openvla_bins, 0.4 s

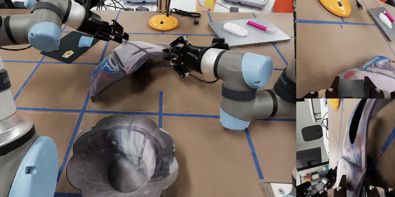R 64 -152 678, -61 -28 74, 14 88 45, 22. L -95 -230 764, 74 19 65, 66 -6 -74, 39. Camera 481, -1 -68 -73

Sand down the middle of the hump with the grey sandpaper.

128 128 128 128 128 128 1 133 132 120 141 121 134 0
